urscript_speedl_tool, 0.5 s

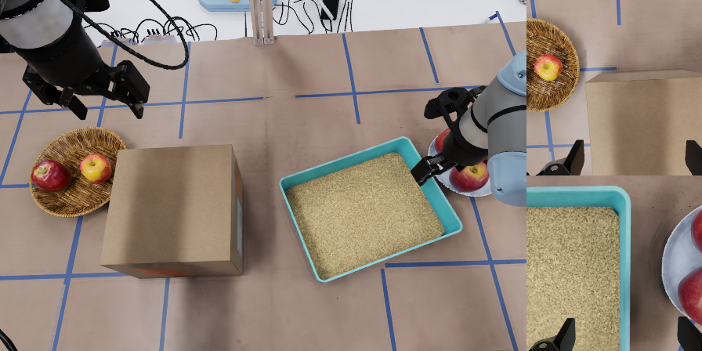R 329 670 294, 0 100 -1, 94 0 33, 88. L -260 433 305, 0 100 1, 100 0 -2, 88. Camera 797, -5 91 41, 100 6 0

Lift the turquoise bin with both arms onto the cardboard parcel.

speedl(in_tool([-0.001, 0.001, 0.000, 0.00, 0.00, 0.00]), a=5) # right
rq_move(0) # right
speedl(in_tool([-0.023, 0.246, 0.138, 0.00, -0.01, -0.27]), a=5) # left
rq_move(1) # left
